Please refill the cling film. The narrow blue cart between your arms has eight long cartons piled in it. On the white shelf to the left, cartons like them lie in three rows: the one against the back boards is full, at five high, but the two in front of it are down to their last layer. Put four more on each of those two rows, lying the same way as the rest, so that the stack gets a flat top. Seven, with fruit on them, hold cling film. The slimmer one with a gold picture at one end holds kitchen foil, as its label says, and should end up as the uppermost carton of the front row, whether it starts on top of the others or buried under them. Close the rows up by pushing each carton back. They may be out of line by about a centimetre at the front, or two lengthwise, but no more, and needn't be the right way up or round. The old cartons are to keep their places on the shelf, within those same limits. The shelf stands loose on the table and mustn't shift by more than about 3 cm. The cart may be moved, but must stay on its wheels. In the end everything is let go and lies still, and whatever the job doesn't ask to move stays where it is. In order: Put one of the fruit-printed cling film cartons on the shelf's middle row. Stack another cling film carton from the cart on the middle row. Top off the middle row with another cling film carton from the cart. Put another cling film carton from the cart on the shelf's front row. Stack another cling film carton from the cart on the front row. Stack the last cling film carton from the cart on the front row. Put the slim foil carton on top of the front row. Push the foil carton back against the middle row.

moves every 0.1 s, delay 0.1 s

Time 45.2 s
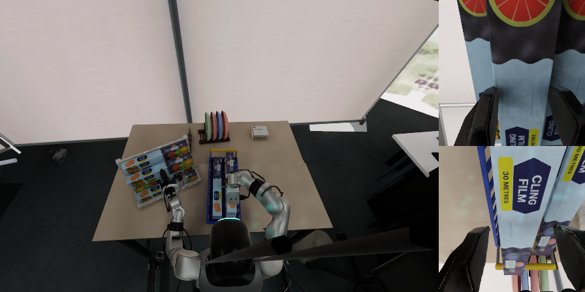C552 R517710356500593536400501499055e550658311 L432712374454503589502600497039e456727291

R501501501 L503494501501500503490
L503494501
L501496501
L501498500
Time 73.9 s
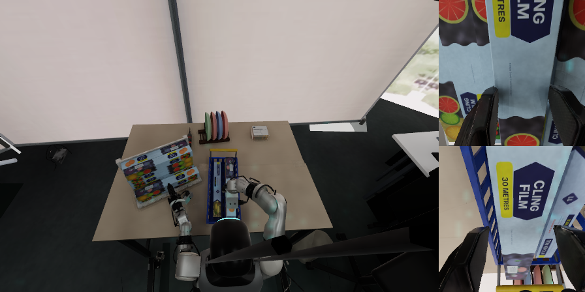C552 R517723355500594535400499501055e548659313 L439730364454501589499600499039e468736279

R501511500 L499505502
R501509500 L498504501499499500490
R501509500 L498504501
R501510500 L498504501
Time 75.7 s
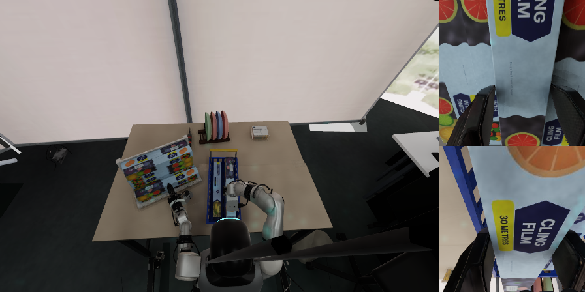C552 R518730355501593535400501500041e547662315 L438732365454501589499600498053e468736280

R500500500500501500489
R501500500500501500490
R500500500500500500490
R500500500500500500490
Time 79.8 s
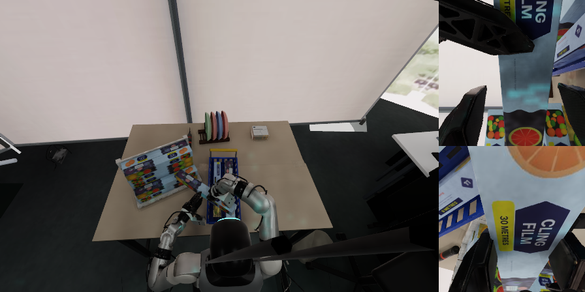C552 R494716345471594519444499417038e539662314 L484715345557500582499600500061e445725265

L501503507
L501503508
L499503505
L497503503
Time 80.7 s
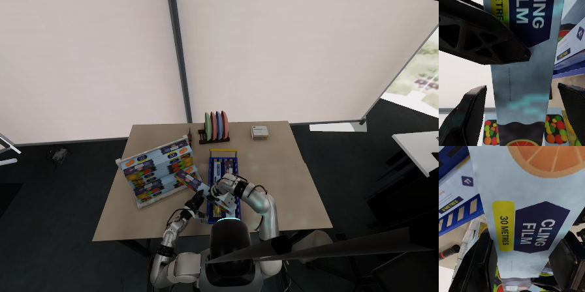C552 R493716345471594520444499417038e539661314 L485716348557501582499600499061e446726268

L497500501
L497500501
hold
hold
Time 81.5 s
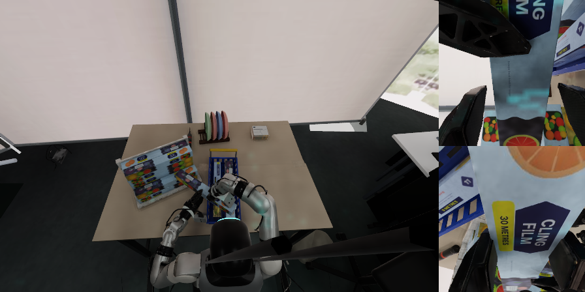C552 R493716345471594519444499417038e539661314 L484716348556501583499600499055e446726267

L499499499500501500479
L500500500500500500489
L500500500500500500489
L500500500500500500489
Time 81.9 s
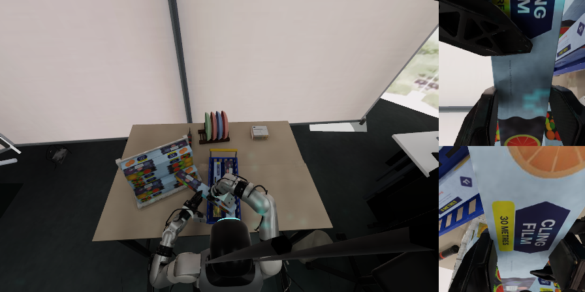C552 R493716344470594519444499417038e539662314 L484715348556501583499600499040e446725267

R501500501500500500516
R501500501500500500516
R500500500500500500510
L501498500
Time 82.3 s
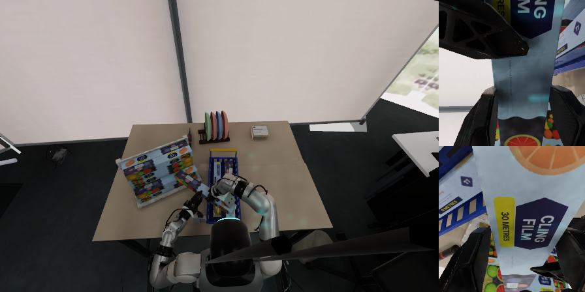C552 R493716345470594519444499417052e539661314 L484716348556502583499600498040e446725267

L501498500
L500498500
R503486498
R506471496
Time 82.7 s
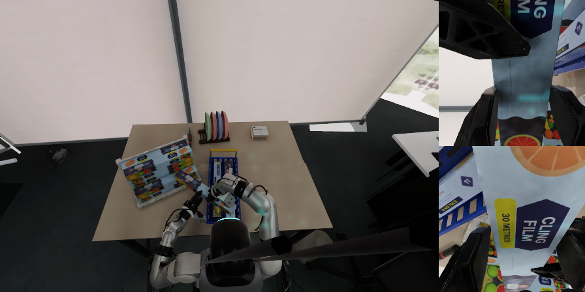C552 R493715345470593520444499417052e539661314 L484716348556502583499600498040e446725267

R509462494
R507473495
R511489501499509499500 L489499504500493500490
R516498506499517499500 L477500507500486500490
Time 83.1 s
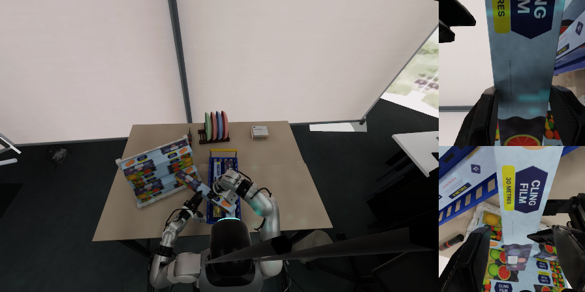C552 R496705344471593521443501418052e540656310 L484716348556501583500600499040e446726267

R518501506498522501500 L466500510500480501490
R519501507498523501500 L462499511500478501490
R519503507498523501500 L461498512501477501490
R519504507498523500500 L462499512501477501490
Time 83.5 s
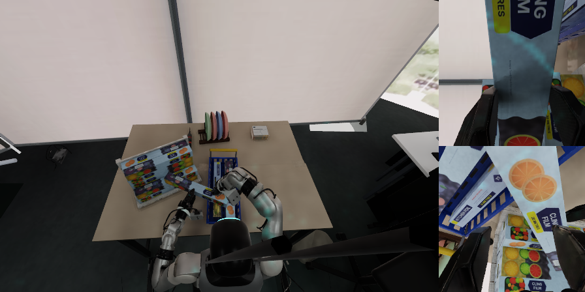C552 R502704348477593528424501435052e543655309 L473716351536501593500600498040e448727265

R519506508498523500500 L463501512500477502490
R519508508498523501500 L464501512500477502490
R519511508498524501500 L465501512500477502490
R519514508499524501500 L466502513500477501490
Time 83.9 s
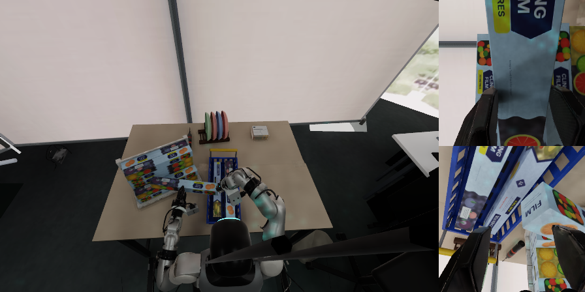C552 R509705351485593534409501458052e544653308 L460716355509501600501600499039e452730265

R518524507499524500500 L468506514499478501490
R519533508499524500500 L469506514499477502490
R513525504499516500500e508510508 L481505508499485502490
R509526503499511500500e508512510 L486504506499488502490
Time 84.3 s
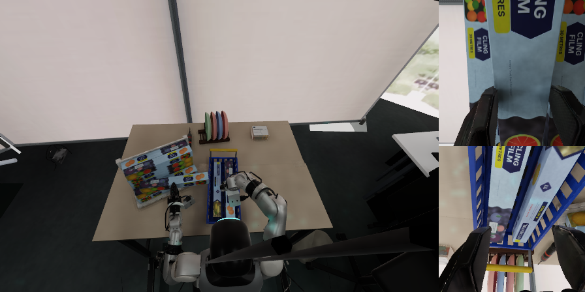C552 R515713354495593536401501484052e546654309 L448717360482501598501600499039e456733271

R503527501499507501500 L489504506499491502490
R502528501500505500500 L489503507499490502490
R501524500500504499500 L491502506499492502490
R502520501500504499500 L494501505500493502490
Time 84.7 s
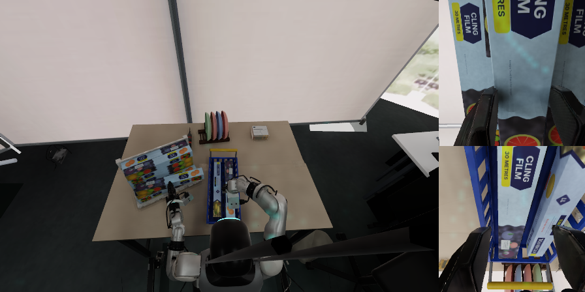C552 R517722355498593535400500494052e548658312 L443719362470502595501600498039e458734274

R502514500 L497500503500496502490
R502511500 L497500503500496501490
R502512499500501499500 L497499504500495502490
R502513499 L496499505500494502490
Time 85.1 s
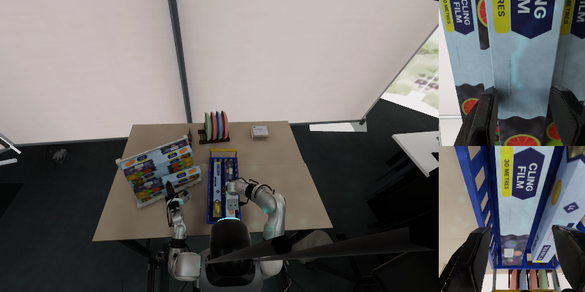C552 R517726355499593536400500498052e547660313 L441720363464502593501600498039e459734276

R501512499499501499500 L497500504500495502490
R501511499499501499500e503508505 L497500504500495502490
R501510499499502499500e503508505 L497499505500495502490
R500507500 L498498504501496502490
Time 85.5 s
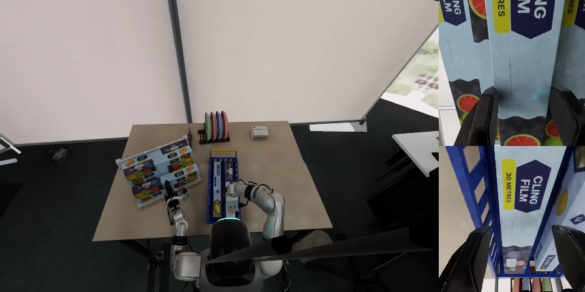C552 R518730355500594535400500500052e547662315 L438721364457503590501600497039e461734279

R499503500 L501497503
R499503498 L503496502
R499502498 L504495502
R499502498 L505495501
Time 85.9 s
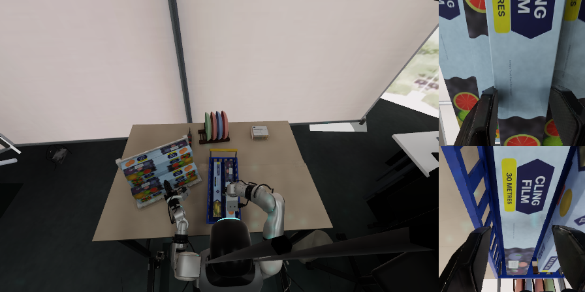C552 R518731356501593536400500501052e548663315 L437721364454503589502600497039e462734280

R499502498 L505495501
R499502498 L504496501
R499502498 L502496501
R499501498 L501497500
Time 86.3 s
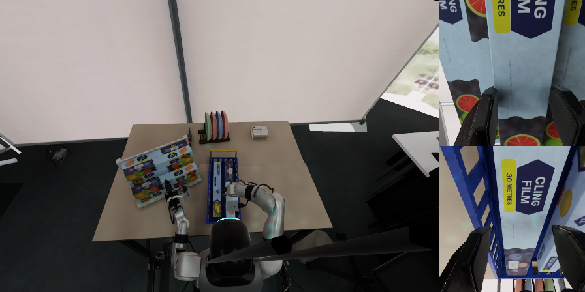C552 R518731356501593536400500501052e548663315 L438721365454502589500600497039e462734281

hold
hold
hold
hold
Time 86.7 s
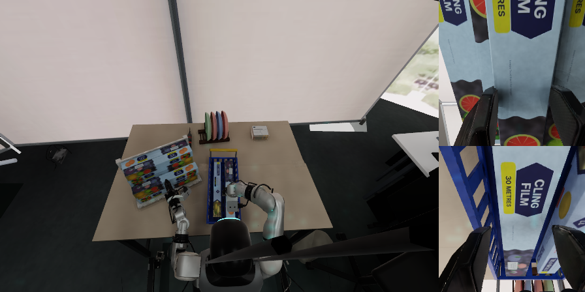C552 R518731355501593535400501501052e548664316 L438720365455502589500600498039e462734281

R499507500 L500502500
R499513501 L500503501
R500515502 L500504501
R501511504 L499506501
R502509504 L499506501
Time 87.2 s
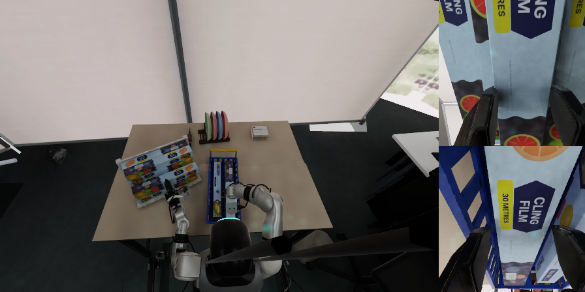C552 R517736355501594534400501500052e547666317 L438720365455501589499600499039e462734281

R501508504 L500506501
R501507504 L500506501
R502507504 L500506501
R502507504 L500506501
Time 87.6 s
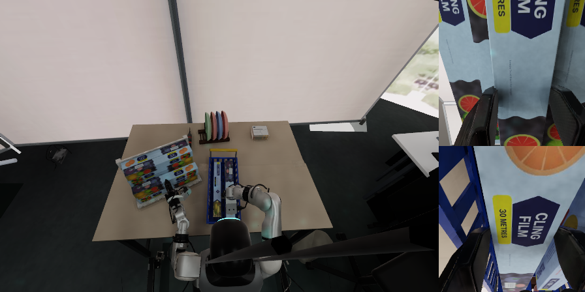C552 R517739355501594534400501500052e546667318 L438720365454500589499600499039e462734281

R502504504 L500505501
R502501504 L500505500
R502499503 L500504500
R502500503 L500504500
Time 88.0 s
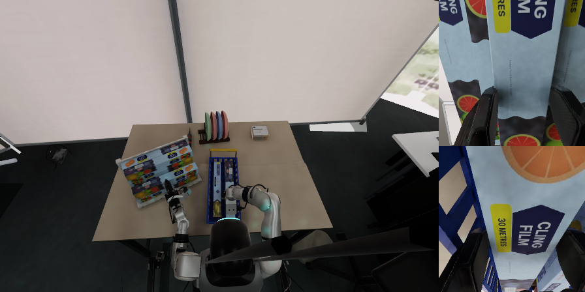C552 R517740355501594535400501500052e546668318 L438721365454500589499600499039e462734281

R502500503 L500504500
R502500502 L500503500
R502499502
hold
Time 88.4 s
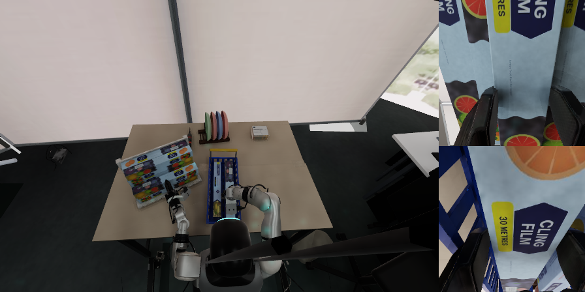C552 R517740356501594535400501500052e546669318 L438722365454501589500600498039e462734281

hold
hold
R500500500501500500475 L500500500500500500524
R500500500501500500475 L500500500500500500524
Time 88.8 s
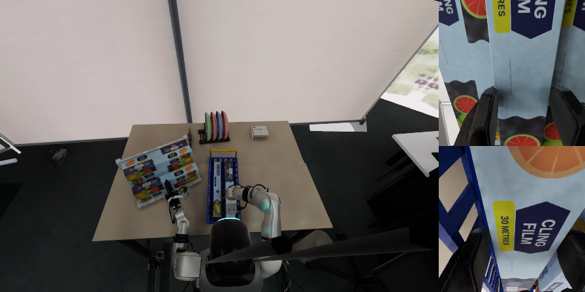C552 R518740356501594535400501500047e546669318 L438722365454501589500600499043e462734281

R500500500500500500486 L500501500499500499515
R500500500500500500490
R500500500500500500491
R500500500500500500491
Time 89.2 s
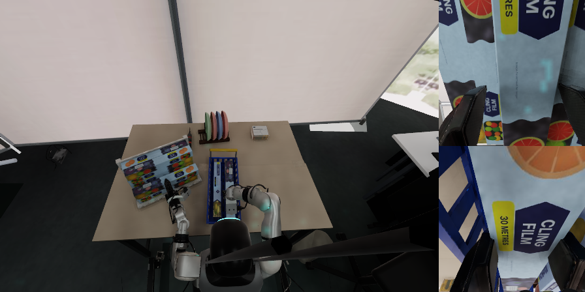C552 R518740356501593536400501500037e546668318 L438722365454502589500600498061e462734280

hold
L504500492
L508500483
L509495482
L508489486
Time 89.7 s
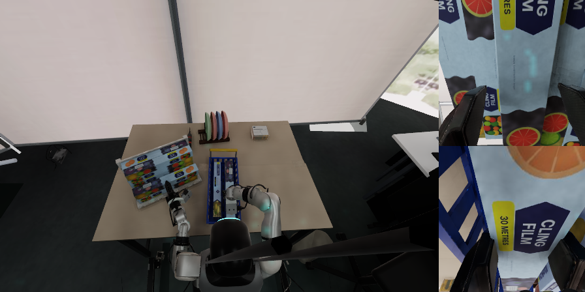C552 R518740356501593536400501500037e546668318 L439722362455503589501600498061e463735278

R500493500 L504480495
R500487500 L500476500
R500479500 L496483508
R498475500 L492493512
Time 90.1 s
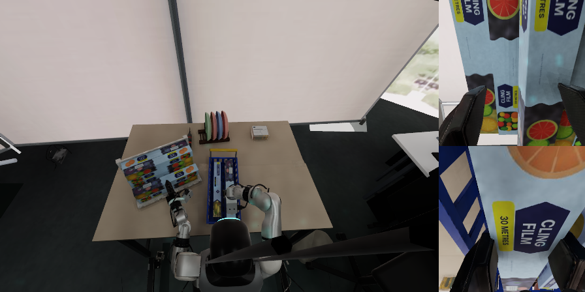C552 R518738356502593536400502500037e546667317 L441715361455502589501600499061e462734278

R497474499 L490503516
R497474499 L489506517
R495472495500499502490 L492505511
R493471490500497502490 L495504505
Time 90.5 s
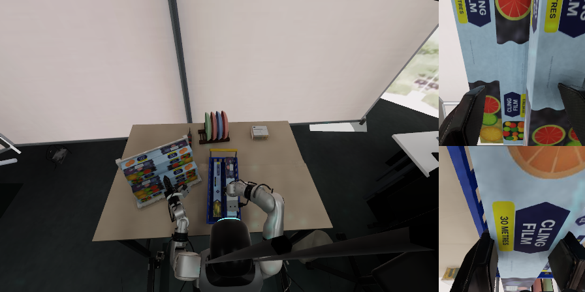C552 R518729356502593536400502499037e548662315 L438714365455501589500600499061e461733283

R489475479499493502490e511487489 L502502491
R486481469499490501490e511487488 L507499481
R483485465499488501490 L514495476501508501500
R482486466500487500490 L517493479501515501500
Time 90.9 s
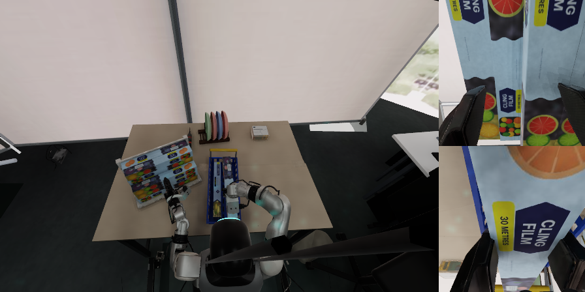C552 R516721349498593536400501491037e551657311 L439715362455502589500600497061e460733280

R484490473500486501490 L521494481501521500500
R484492477499486501490 L523494482502522499500
R485495483499485501490 L526496482502523499500
R485495487500485501490 L527497482501523499500
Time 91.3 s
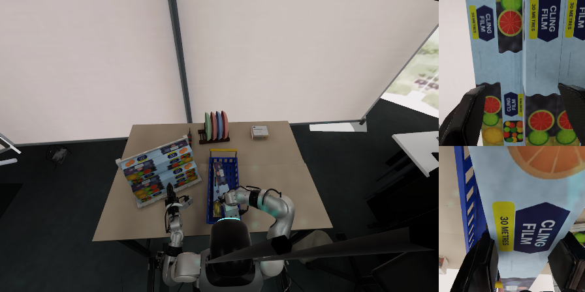C552 R511717339493594534403501476037e552654308 L446715355477502597499600497061e455732268

R485496491500485501490 L527498481501523499500
R485496492501485501490 L527498481501522499500
R485497494501485500490 L527498481501522499500
R485497496501485501490 L526499480501522499500
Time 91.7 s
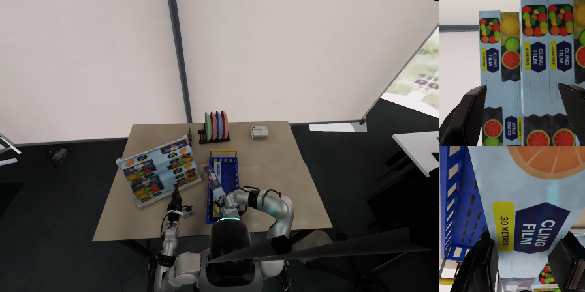C552 R507716336486594532409501459037e551654308 L456715349505502600499600498061e450727259

R485498497500485501490e498506507 L525500480501522499500
R486498497500485501490e498507507 L525500480500522499500
R485498498501485501490 L523502480500522499500
R485497498501484501490 L523502480499521499500
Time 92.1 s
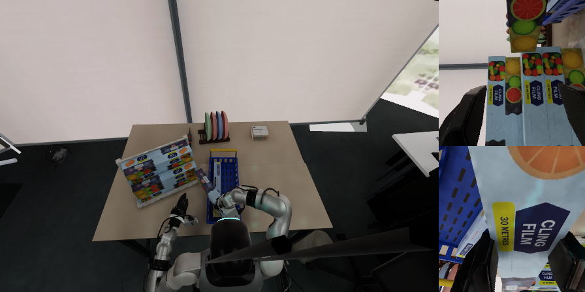C552 R503716334481594529417500444037e550655309 L467714342533501594498600500061e445722254

R485498499501485501490 L522503480499521498500
R486498499500486501490 L522503480499521498500
R490498500501491501490 L523503486499518499500
R494498500500496501490 L522503493498514499500
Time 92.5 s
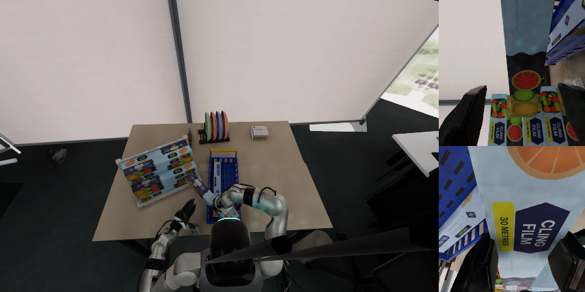C552 R499716334476594525428501430037e548656311 L477714336557501582498600501061e442718255

R496498500 L520503497498511498500
R496498499 L514505499497508499500
R497498499 L509505502497504499500
R497499499 L506505505
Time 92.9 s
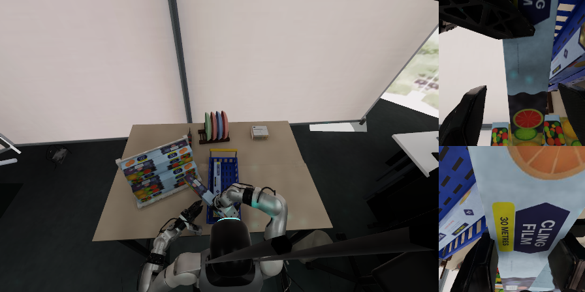C552 R499716334476594525430501429037e548656311 L485714334569500572498600501061e440718259

R497499499 L504504507
R498499500 L502504508
L502504507
L502504507
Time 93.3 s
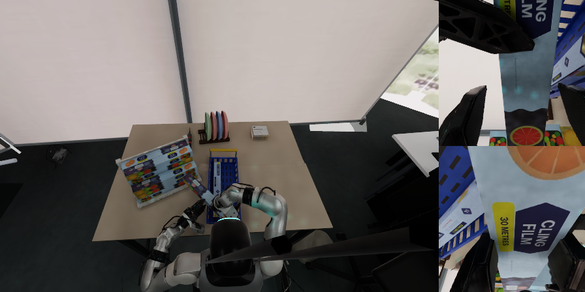C552 R498716334475594525430500429037e548656311 L488714336570500571499600501061e441719262

L502503507498499500500
L500503505
L498504503
L496504503
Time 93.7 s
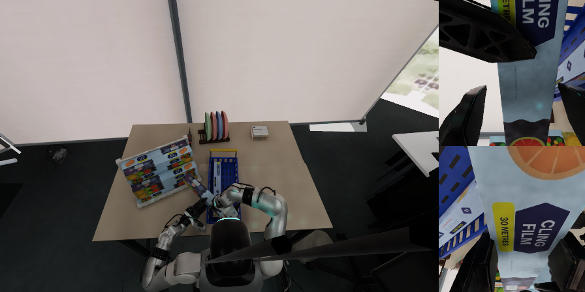C552 R498716334475594525430500429037e547656311 L490714337571500570499600501061e441720264

L495503503
L495503503
L495503503
L496502502
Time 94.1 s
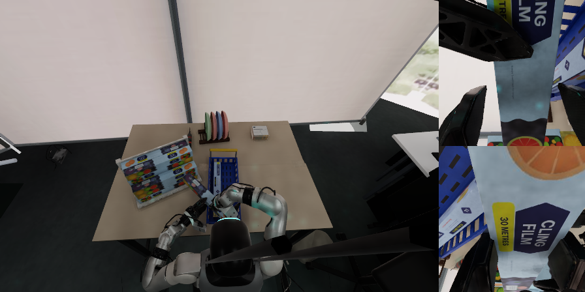C552 R498716334475594525430500429037e547656311 L490715338571501571499600500061e441720264

L497501501
hold
hold
hold
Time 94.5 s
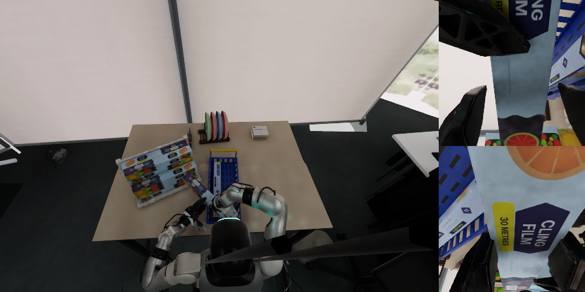C552 R498716334475594525430500429037e547656311 L489716338570502572499600499061e441720264

hold
hold
L501500501501500500466
L502500502500500500466
L502500501500500500479
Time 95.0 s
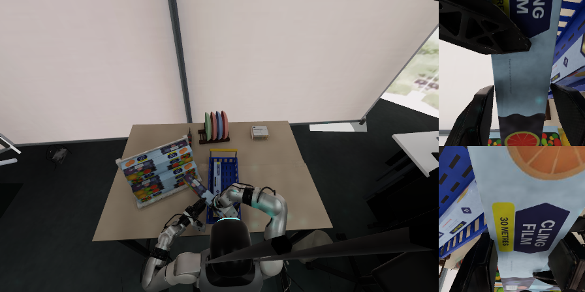C552 R498716334475594525430500429037e547656311 L489715338570501572499600499044e441720264

L502501500500500500489
L502500500500501500489
L502500500500501500489
L502501500
L502501500
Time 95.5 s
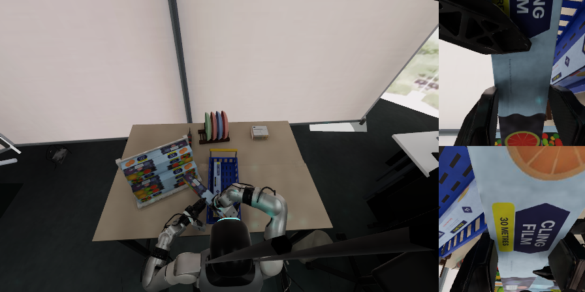C552 R498716334475593525430500429037e547656311 L489715339570501572499600500039e441720264

hold
hold
hold
hold
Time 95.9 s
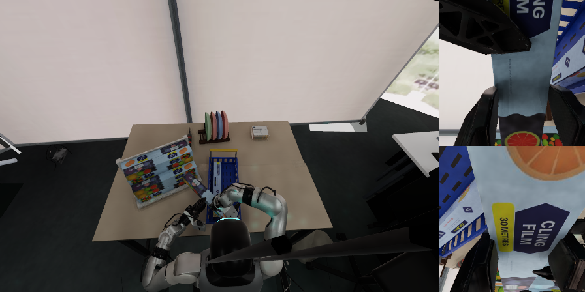C552 R498716334475594525429501429037e548656311 L489715339570501572500600499039e441721264

R500500499500499500514
R499500499500499500512
R499500499500500501507
L499497500
